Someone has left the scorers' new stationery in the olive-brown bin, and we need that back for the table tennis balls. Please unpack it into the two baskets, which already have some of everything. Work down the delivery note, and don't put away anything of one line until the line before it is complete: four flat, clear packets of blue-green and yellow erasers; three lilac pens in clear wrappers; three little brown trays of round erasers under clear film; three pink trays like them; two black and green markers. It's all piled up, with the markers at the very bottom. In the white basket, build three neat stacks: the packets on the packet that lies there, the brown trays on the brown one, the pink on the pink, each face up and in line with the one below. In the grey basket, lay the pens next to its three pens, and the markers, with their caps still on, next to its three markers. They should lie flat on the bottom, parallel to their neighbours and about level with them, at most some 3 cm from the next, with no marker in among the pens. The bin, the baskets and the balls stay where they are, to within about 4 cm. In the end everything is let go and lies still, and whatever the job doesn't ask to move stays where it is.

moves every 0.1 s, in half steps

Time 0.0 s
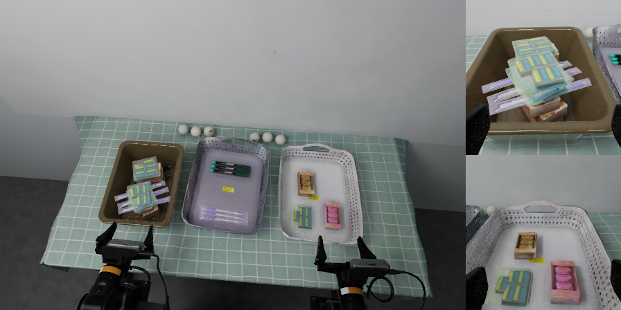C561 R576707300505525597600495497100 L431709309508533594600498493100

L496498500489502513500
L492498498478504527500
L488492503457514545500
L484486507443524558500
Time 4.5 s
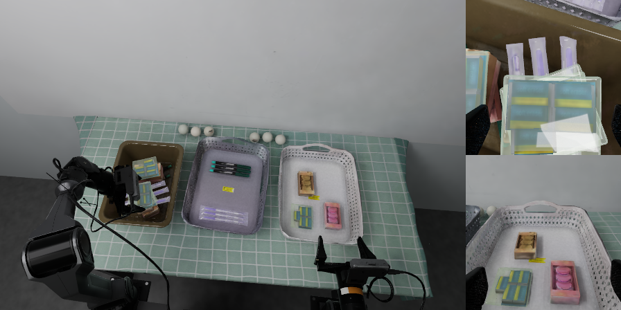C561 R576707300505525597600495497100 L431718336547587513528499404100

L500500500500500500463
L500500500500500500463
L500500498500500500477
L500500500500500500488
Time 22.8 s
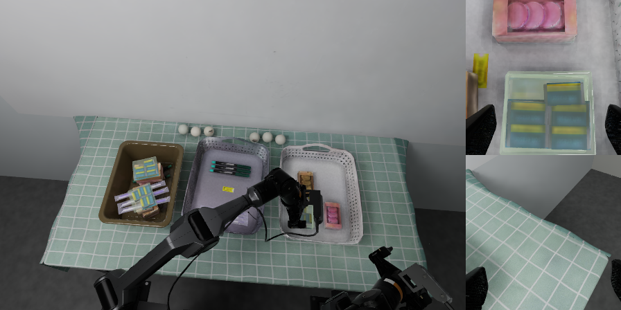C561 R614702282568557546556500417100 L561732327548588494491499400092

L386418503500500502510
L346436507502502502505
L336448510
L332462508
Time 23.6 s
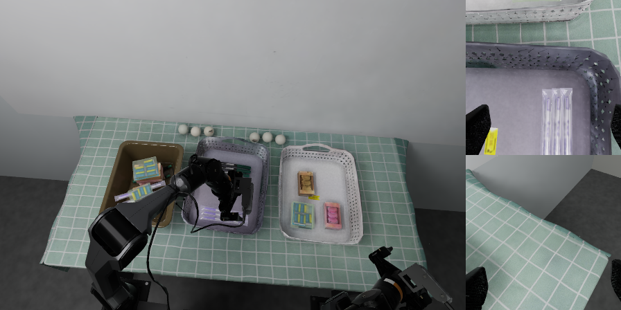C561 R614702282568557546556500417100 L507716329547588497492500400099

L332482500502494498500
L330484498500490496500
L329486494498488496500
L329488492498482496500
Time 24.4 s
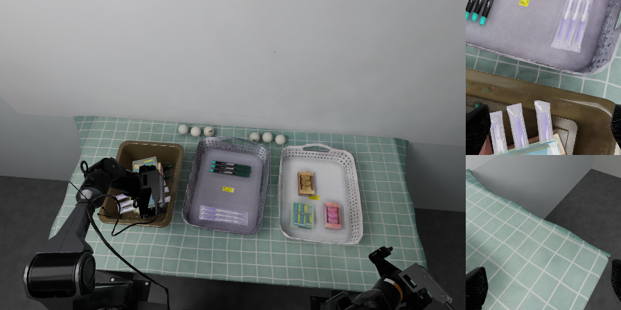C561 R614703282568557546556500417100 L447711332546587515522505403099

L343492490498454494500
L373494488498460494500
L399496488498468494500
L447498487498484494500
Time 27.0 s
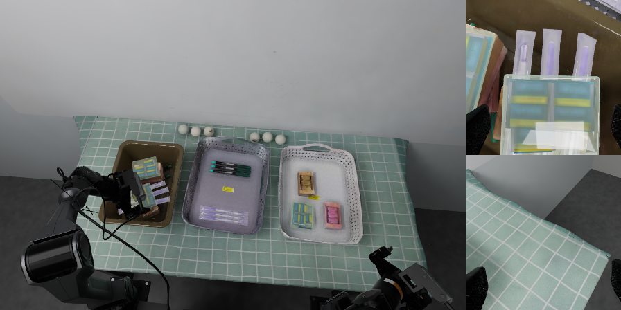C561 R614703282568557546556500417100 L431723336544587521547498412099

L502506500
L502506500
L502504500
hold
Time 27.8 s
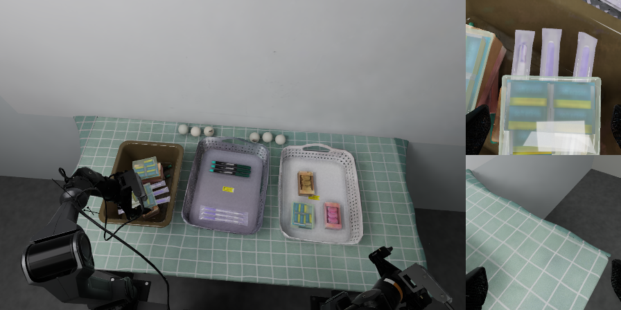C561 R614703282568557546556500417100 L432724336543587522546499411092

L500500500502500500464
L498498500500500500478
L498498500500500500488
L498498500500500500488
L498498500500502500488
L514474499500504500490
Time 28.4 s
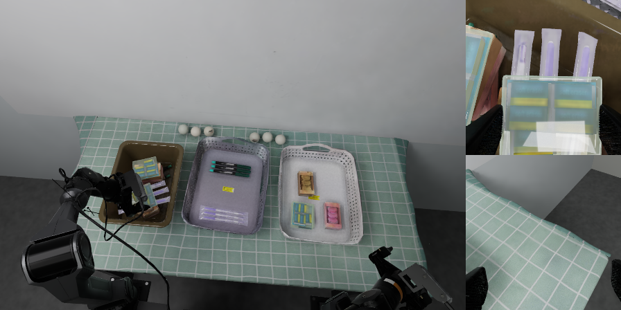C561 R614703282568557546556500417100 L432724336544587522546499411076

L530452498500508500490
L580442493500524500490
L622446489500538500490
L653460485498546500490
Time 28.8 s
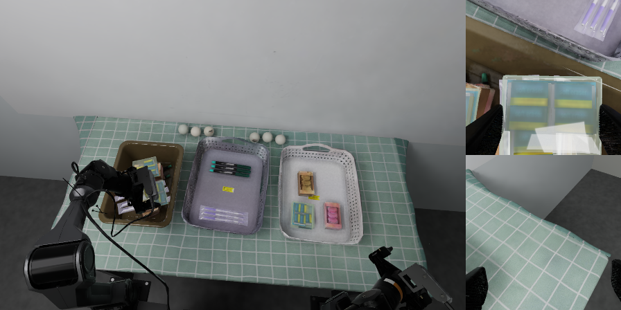C561 R614703282568557546556500417100 L446716336546587516533500406076

L665470484498546502490
L669480484498540502490
L671490485498536502490
L670496490500528500490
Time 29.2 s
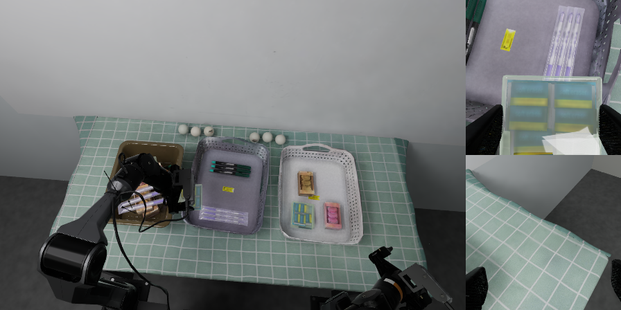C561 R614703282568557546556500417100 L475713332549587503508499400076

L670500496502522500490
L670502500502516500490
L672504499502512500490
L672506499504508500490
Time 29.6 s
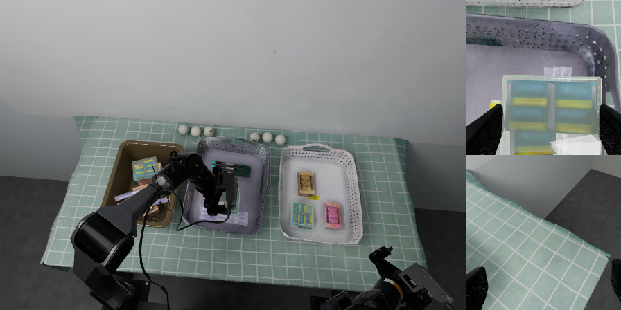C561 R614703282568557546556500417100 L504714330549587496496498400076

L672508499504506498490
L672512499
L672514499504502496490
L672522499
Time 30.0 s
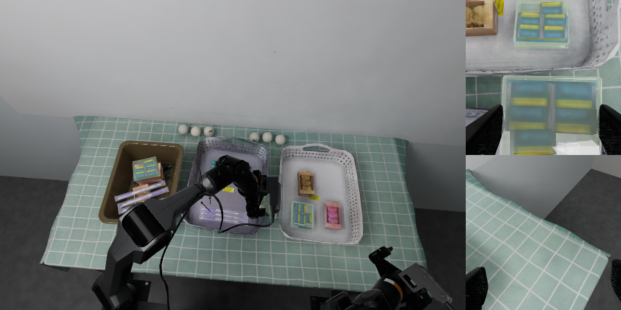C561 R614703282568557546556500417100 L534717329550587496492500400076

L670526498502502496490
L648536497
L626544492
L586550495
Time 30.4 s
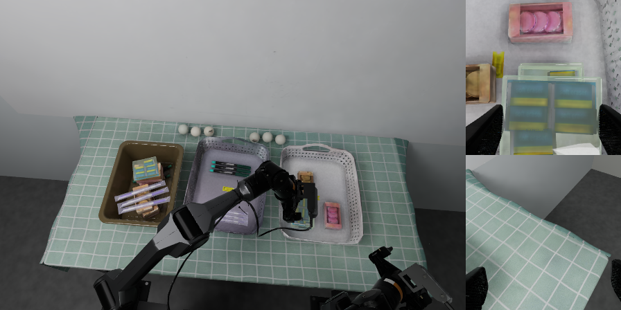C561 R614703282568557546556500417100 L559725328551586495491500400076

L556552499498498504490
L528546500498500506490
L512536503
L502518504
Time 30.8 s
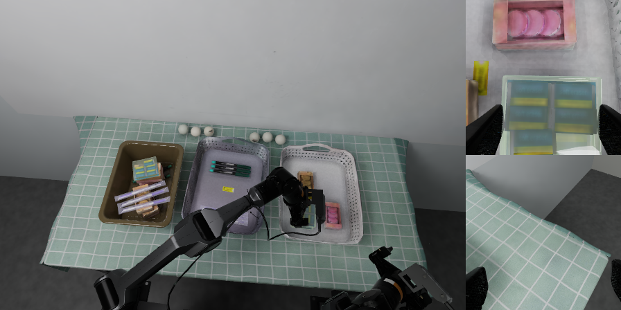C561 R614703282568557546556500417100 L564734327548587493490498401076

L500502504
L502496506
L502496506
L500496506
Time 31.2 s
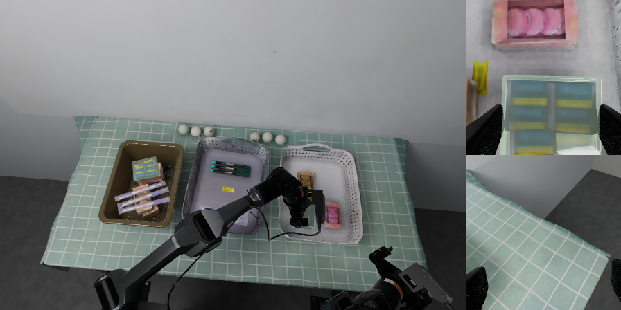C561 R614703282568557546556500417100 L564734327549587493490498401076

L500496504
L500496504
L500496504
L500496502
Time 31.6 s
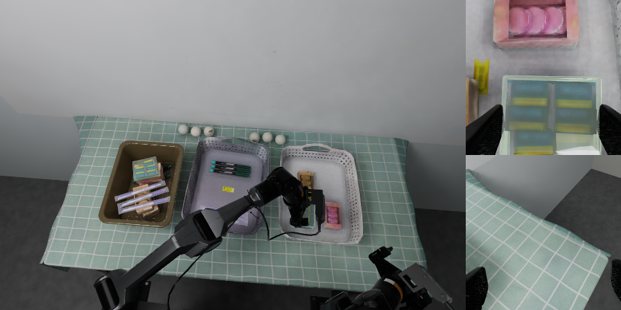C561 R614703282568557546556500417100 L564734328548587494490498400076

L500496502
L502496502
L502496502
L502496500
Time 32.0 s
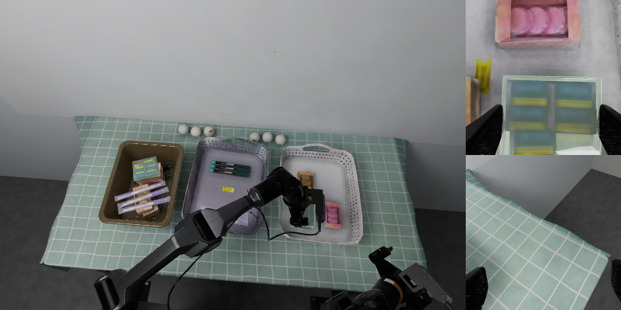C561 R614703282568557546556500417100 L564734328548587494491499400076

hold
hold
L500498500500500500515
L502498500500500500515
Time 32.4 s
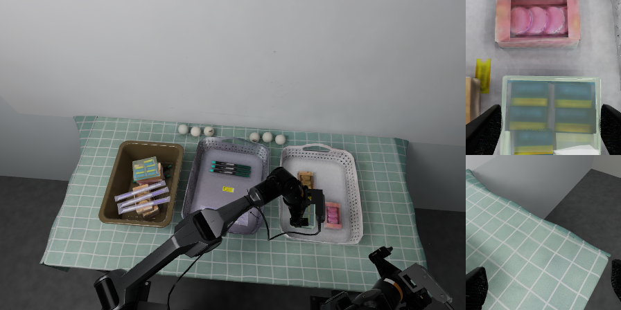C561 R614703282568557546556500417100 L564734328548587494491499400084

L500498500500500500511
L500502500
L496508498
L498506498
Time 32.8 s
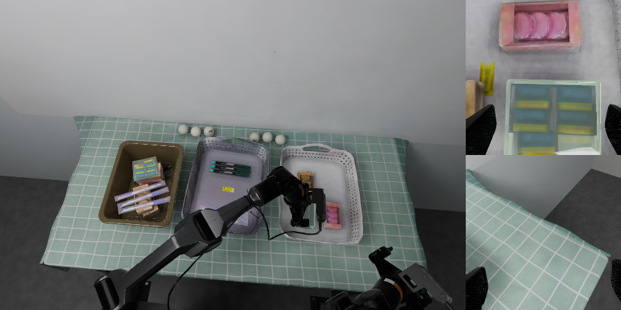C561 R614703282568557546556500417100 L565733328549587495491499400089

L482484501500498500500
L468458504502498498500
L427444513502486496510
L439448520504486494510
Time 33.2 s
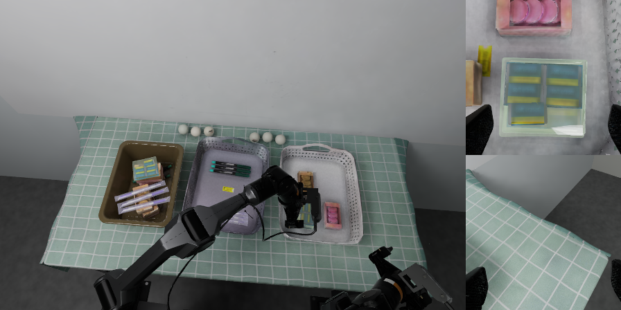C561 R614703282568557546556500417100 L557729328547588496494499400096

L412450529502474494505
L382458535500460498500
L354460535498450500500
L342462542500438498500
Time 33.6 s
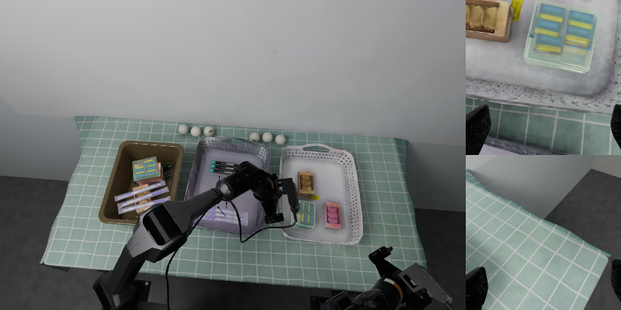C561 R614703282568557546556500417100 L537722331546589505515498401099

L338466544500434500500
L338472544502428500500
L338476542502426500500
L338480542502422500500
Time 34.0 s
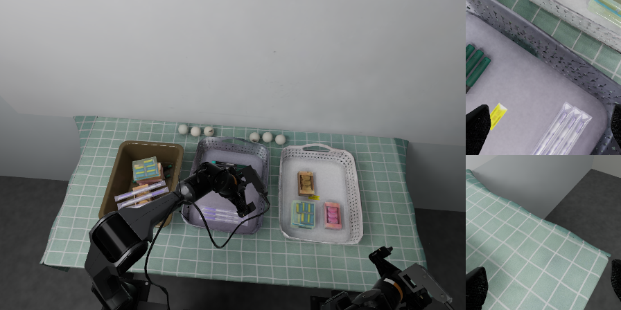C561 R614703282568557546556500417100 L509717337539589522552498415099

L338480542502420500500
L338482540502418498500
L338482538504418498500
L338484538504416498500
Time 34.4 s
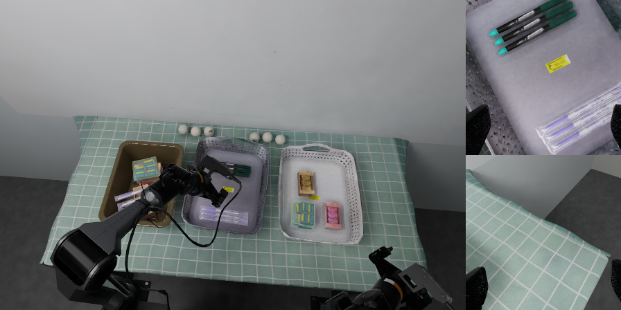C561 R614703282568557546556500417100 L482713343525590537585499447099

L338484536506416498500
L336484536506416498500
L336484534508416498500
L340486532506420498500
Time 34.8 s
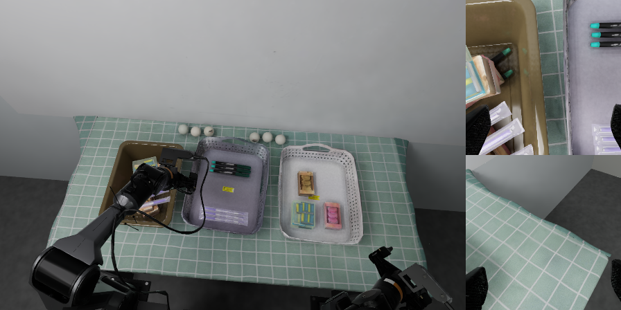C561 R614703282568557546556500417100 L455710349505588547600499492099

L341488526506422500500
L365492518502436500500
L387496513502450500500
L432498506500472500500
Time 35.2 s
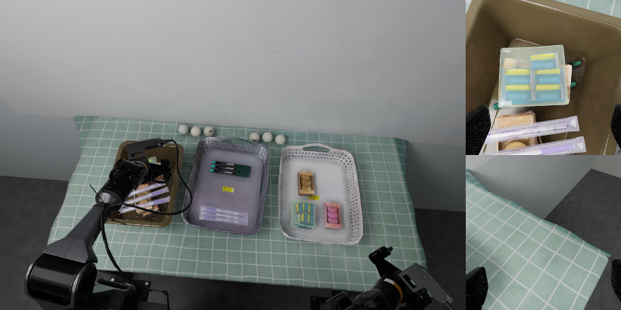C561 R614703282568557546556500417100 L433709352488587548596498527099

L466498502500486502500
L486500501
L494500500
L496500500
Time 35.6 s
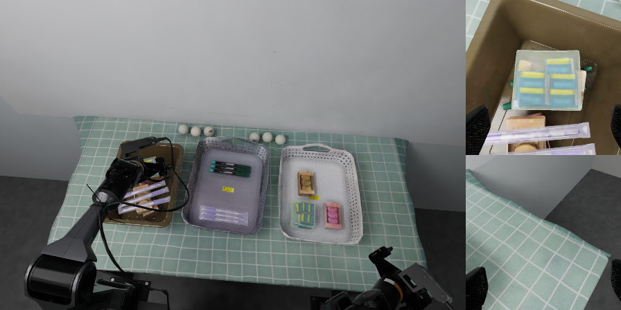C561 R614703282568557546556500417100 L431709352486587547595498531099

hold
hold
hold
hold
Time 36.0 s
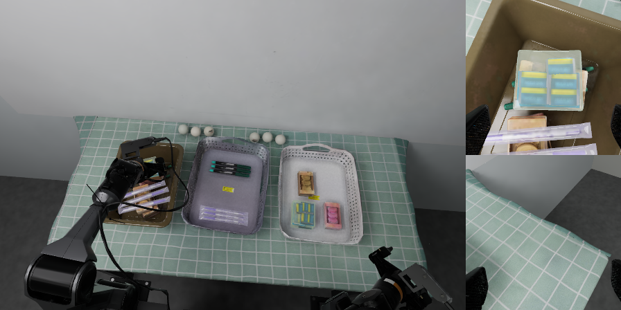C561 R614703282568557546556500417100 L430709352485587547595499531099

hold
L493518522
L487538543
L485556549
L487562547
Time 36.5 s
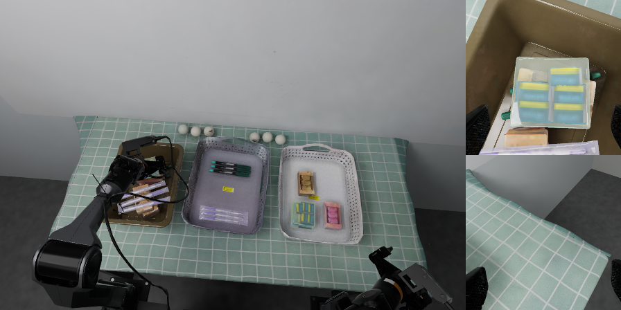C561 R614703282568557546556500417100 L429715357485588545595500532099

L492552537
L496546526
L497530514
L498518506
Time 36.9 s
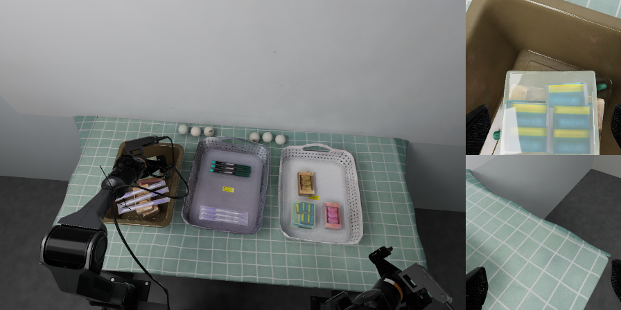C561 R614703282568557546556500417100 L428721361485587547595500531099

L498510502
L500508500
L500508500
L500508500
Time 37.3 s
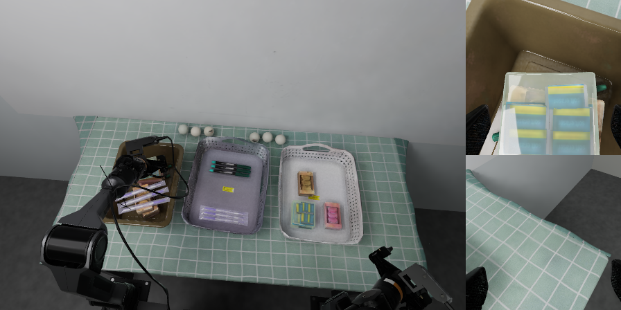C561 R614703282568557546556500417100 L428722361485587547595499531099

L498506500
hold
hold
hold
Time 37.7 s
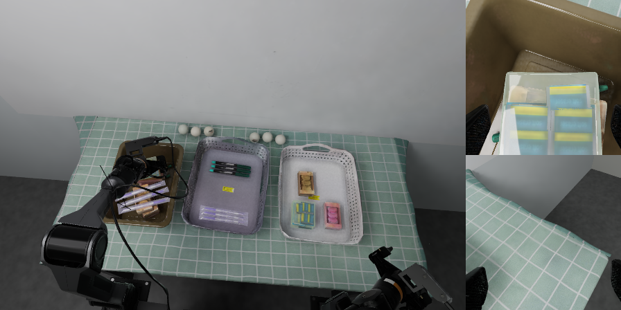C561 R614703282568557546556500417100 L428722361485587547595499531099

hold
L502500500500500500464
L502500500500500500464
L502500500500500500478
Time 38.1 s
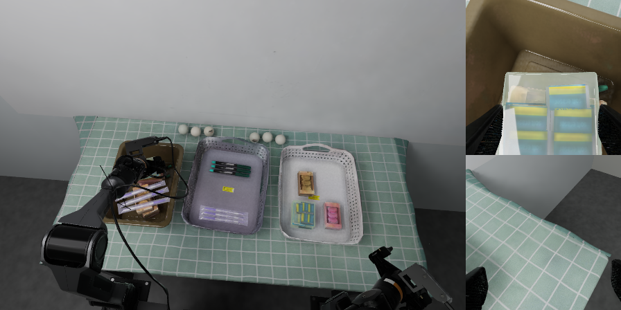C561 R614703282568557546556500417100 L428722361485587547595499531076

L500500500500500500488
L500500498500500500488
L500500498500500500488
L514480495500504500490
L528458492500510500490
L573448481498530500490
L615442475500548500490
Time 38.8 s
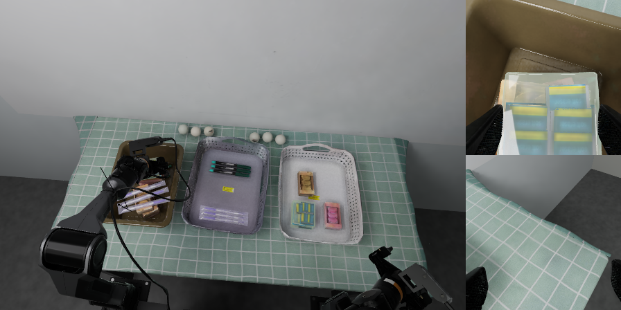C561 R614703282568557546556500417100 L433719359489588547598500522076

L648454469500564498490
L658464464498570498490
L660474462498576500490
L660476462498578500490
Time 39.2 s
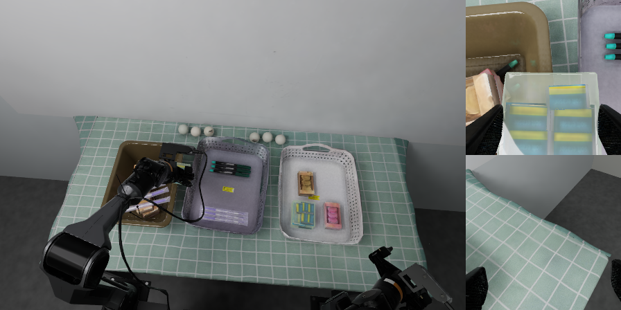C561 R614703282568557546556500417100 L459715354508588546598501482076

L662482460498578498490
L662490460498578498490
L662494458498580498490
L662496456498580498490
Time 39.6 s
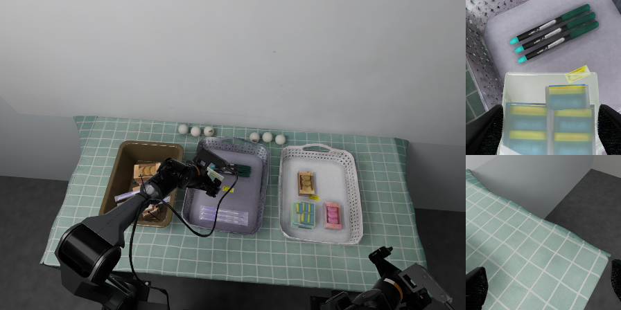C561 R614703282568557546556500417100 L485715348527589537581500441076

L662496456500578498490
L663496454500578498490
L663498454502574496490
L663500452502574496490
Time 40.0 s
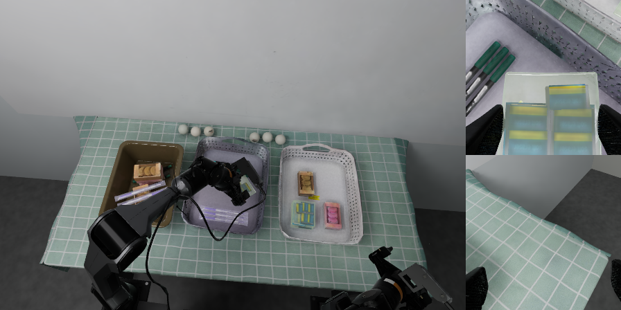C561 R614703282568557546556500417100 L512716342540589523549500413076

L663504450502570494490
L663504448500568494490
L663508446500562494490
L663510446500558492490
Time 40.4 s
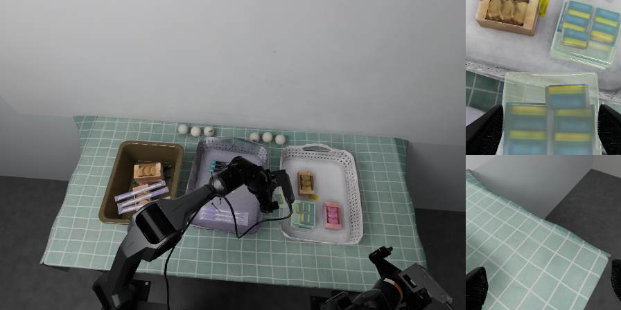C561 R614703282568557546556500417100 L539720336548588508514501401076

L643516449500548494490
L623518452498540494490
L592522462496526498490
L566524470496518500490
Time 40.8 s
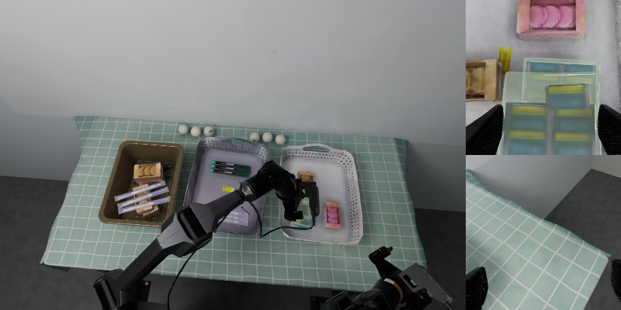C561 R614703282568557546556500417100 L559727331550587498494501400075

L539522476494510502490
L519522483496504504490
L507508488
L504494492
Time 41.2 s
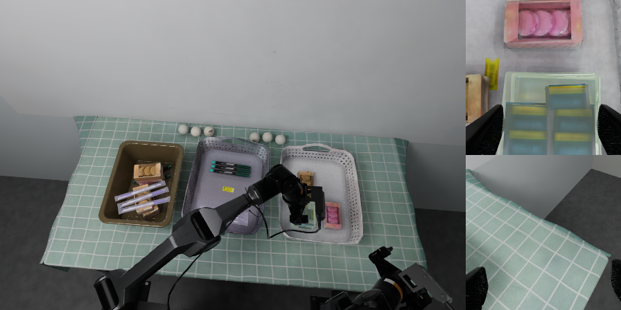C561 R614703282568557546556500417100 L563731329549587496492499400075

L500494492
L500496492
L500496492
L500496492
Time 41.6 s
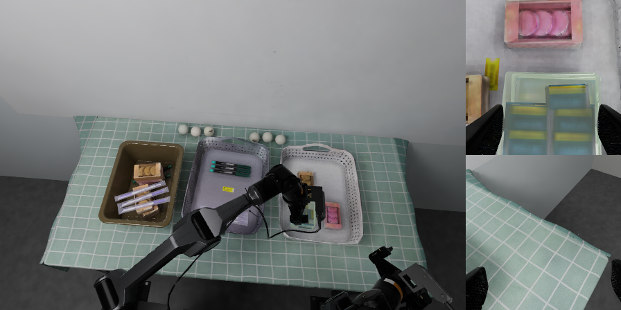C561 R614703282568557546556500417100 L563731329549587496492499400075

L500496492
L500496492
L500496496
L500496496
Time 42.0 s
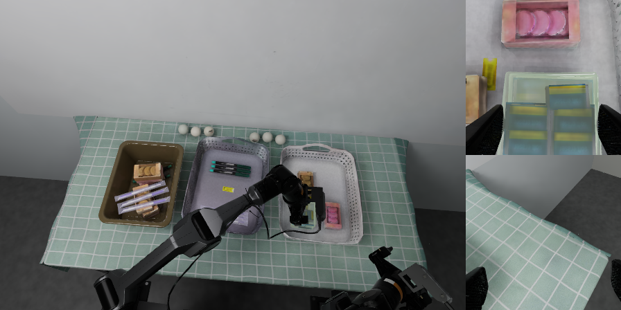C561 R614703282568557546556500417100 L563731329548588495491499400075

L500496498
L502496498
L502496498
L502496500
L502498504
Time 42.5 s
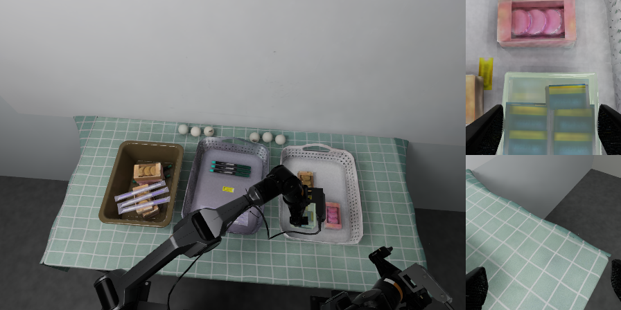C561 R614703282568557546556500417100 L563731328547588494491499400075

L502496504
L502496504
hold
hold
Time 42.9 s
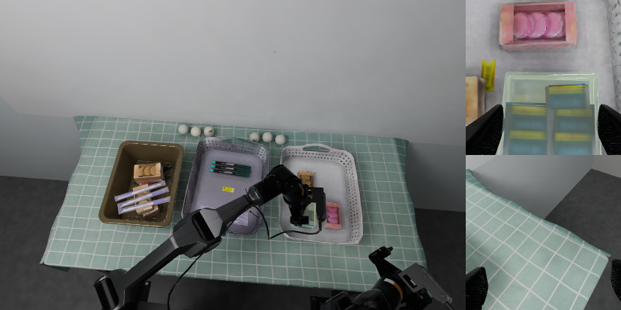C561 R614703282568557546556500417100 L563730328548588495491499400075

hold
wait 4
L498502500500500500516
L500500500500500500516
L500500500500500500511
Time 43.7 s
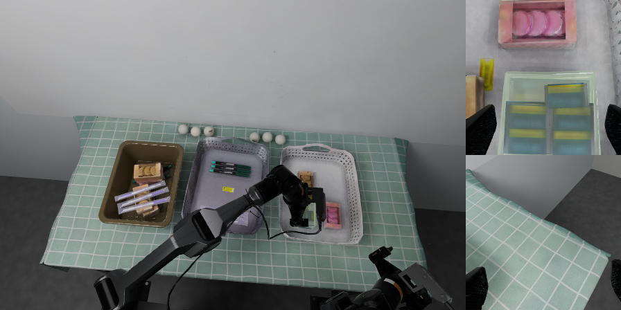C561 R614703282568557546556500417100 L563731328548588495491499400089

hold
hold
hold
L480484499
L462466500
